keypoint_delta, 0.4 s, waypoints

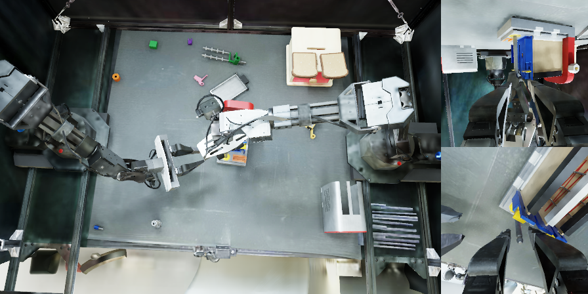R 13 927 238, 1 100 0, 88 -1 47, 22. L -64 920 220, 87 42 26, -29 1 96, 21. Camera 1035, -1 97 26, 100 1 0

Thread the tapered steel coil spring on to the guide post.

R502468501489498497497500502 L500500500499500504502500496
